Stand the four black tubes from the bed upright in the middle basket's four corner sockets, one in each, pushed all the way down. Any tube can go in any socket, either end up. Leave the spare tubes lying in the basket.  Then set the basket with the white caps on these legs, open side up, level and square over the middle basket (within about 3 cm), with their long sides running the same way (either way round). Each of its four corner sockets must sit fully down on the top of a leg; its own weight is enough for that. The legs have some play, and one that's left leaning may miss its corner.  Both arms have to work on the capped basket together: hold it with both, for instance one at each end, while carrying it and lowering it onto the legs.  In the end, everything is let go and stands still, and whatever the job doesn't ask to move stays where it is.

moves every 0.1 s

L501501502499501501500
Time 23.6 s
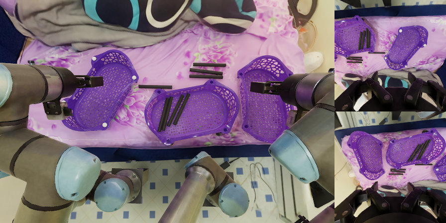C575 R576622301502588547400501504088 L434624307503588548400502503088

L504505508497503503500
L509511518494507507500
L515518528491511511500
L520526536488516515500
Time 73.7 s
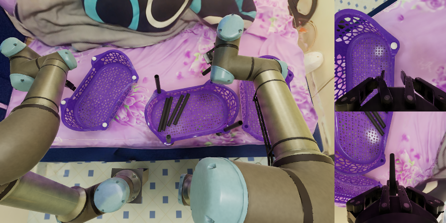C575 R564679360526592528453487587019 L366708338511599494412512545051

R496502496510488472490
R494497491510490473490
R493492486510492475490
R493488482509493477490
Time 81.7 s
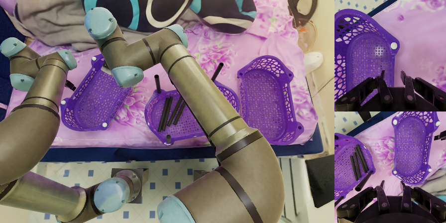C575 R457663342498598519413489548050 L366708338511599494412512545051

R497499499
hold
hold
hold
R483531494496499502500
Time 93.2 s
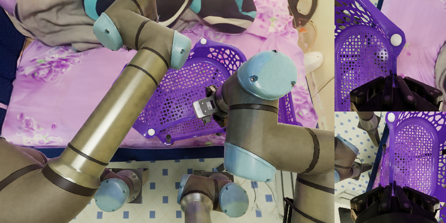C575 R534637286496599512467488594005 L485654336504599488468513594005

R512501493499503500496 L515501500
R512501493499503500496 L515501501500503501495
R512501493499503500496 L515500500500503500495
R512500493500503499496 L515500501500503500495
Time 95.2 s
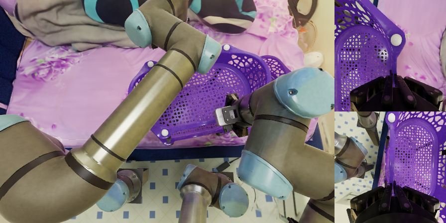C575 R548637279497599512478487597005 L505654335502599487479513597005

R503501497 L503501501
R504501497 L503500501500501500495
R503500497499501500496 L502500501
R503501497 L502500501
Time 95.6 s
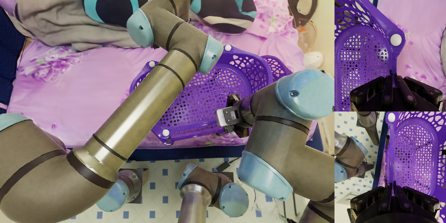C575 R549637278497599512479487597005 L506654335503599487480513597005

R502501497 L501500501
R503501498 L502500501
R503500497 L502500502
R503500497 L502500501
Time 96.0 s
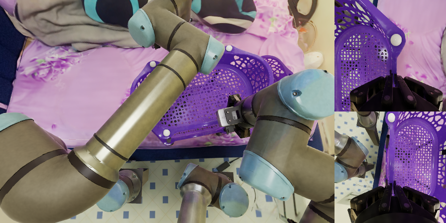C575 R550637278497599512480488597005 L507654335503599487480513597005

R502500497500501500496 L502500501501501500495
R503501497 L502500501
R503501497 L502500502
R503501498
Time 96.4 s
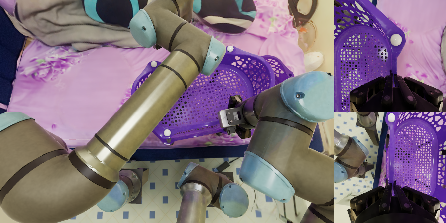C575 R550637278497599513480487597005 L508654335503599487481513597005

R502500498
R501501498
R501501498
R501501498
R501500498
R501500498
R501500498
R501500498
R500504498499501500496 L499503501500500502495
R500508498 L499506500
R499512498498501501496 L499509499500500503495
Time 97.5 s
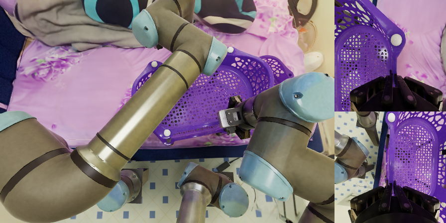C575 R550639277496599512481488597005 L508655335501599487481513597005

R500509499 L499507499
R500509499 L500508499
R500510500 L500510500
R500512500 L501512499
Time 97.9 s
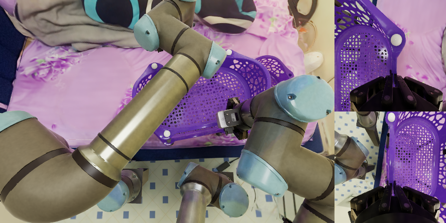C575 R550643277496599511481489598005 L508658335500599487481512597005

R500511500 L501511500
R500511500 L501511499
R500511500 L501511499
R500511500 L501511499
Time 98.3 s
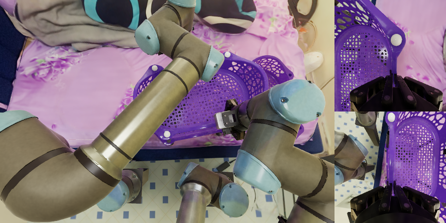C575 R550647277496599511481489598005 L508662335500599488481512597005

R500511500 L501511499
R500511500 L501511499
R500510499 L501511499
R500509500 L501509499
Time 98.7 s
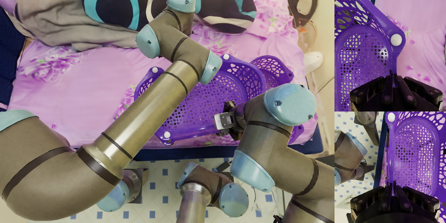C575 R550651277496599511481489598005 L508666335500599488481512597005

R500506500 L501507499
R500506500 L501506500
R500506500 L501507499
R500507500 L501507499
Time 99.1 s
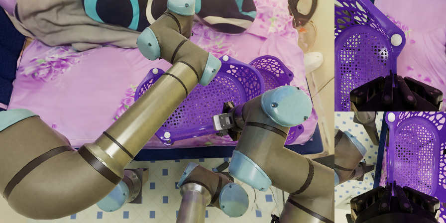C575 R550652277496599511481489598005 L508668335500599487481512597005

R500506500 L501506499
R500505500 L501505500
R500504500 L501505499
R500504500 L501505499
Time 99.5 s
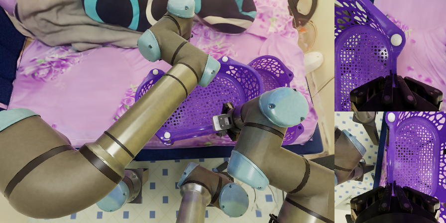C575 R550655277496599511481489598005 L508670335500599488481512597005

R500504499 L501504499
R500503500 L501503500
R500503500 L501503499
R500503500 L501504499
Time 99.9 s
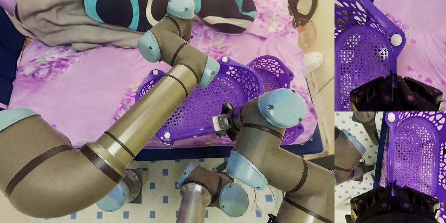C575 R550656277496599511481489598005 L508671335500599487481512597005

R500504500 L500504499
R500503500 L500503500
R500503500 L501503500
R500503500 L501503499
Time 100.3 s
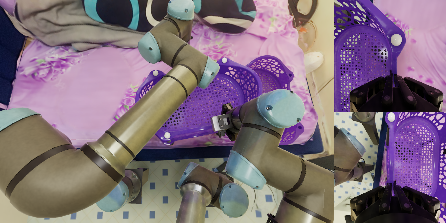C575 R550657277496599511481489598005 L508672335500599487481512597005

R500503500 L501503499
R500503499 L500503499
R500503499 L501503499
R500500500 L500500500
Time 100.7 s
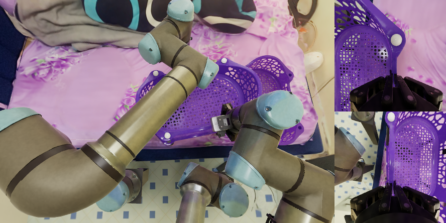C575 R550657277496599511481488598005 L508673335500599488481512597005

L500500500
hold
hold
R500500500500500500540 L500500500500500500540
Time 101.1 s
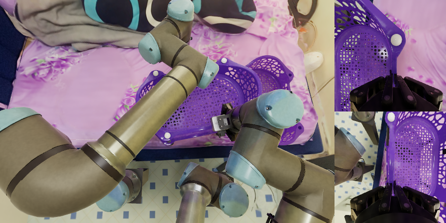C575 R550657277496599511481489598005 L508673335500599487481512597005

R500500500500500500540 L500500500500500500540
R500499500500500500540 L500499500500500500540
R500499500500500500537 L500499500500500500537
R500499500500500500525 L500499500500500500524
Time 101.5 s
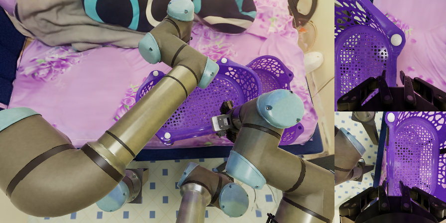C575 R550657278496599511481489598049 L508672335500599487481512597051

R500499500500500500513 L500499500500500500511
R500493499 L500493501
R501487498 L500487502
R502474497 L500474504
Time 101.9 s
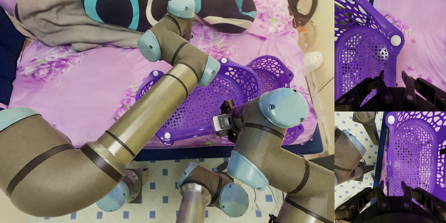C575 R550654277496599511481489598056 L508670335500599487481513597056

R502465496 L499464505
R502456495 L499455505
R502455495 L499453505
R501470497 L500470504
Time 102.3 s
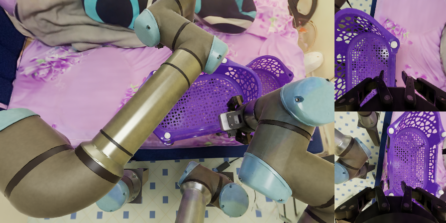C575 R551639275496599511481488598056 L508654337500599487481512597056

R500488499 L500487502
hold
hold
hold
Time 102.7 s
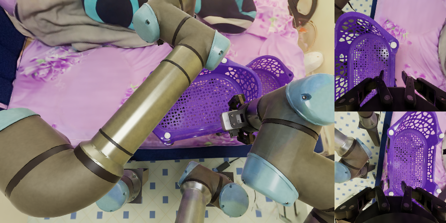C575 R551637275496599511481489598056 L508653337500599487481512597056

hold
hold
hold
hold
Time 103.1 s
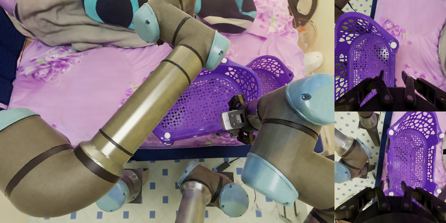C575 R551637275496599511481489598056 L508653337500599487481512597056

hold
hold
hold
hold
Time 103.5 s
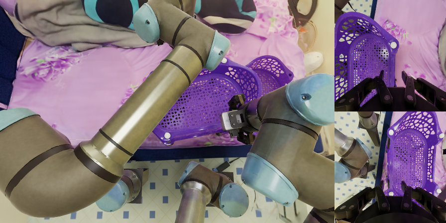C575 R551637275496599511481489598056 L508653337500599487481512597056

done
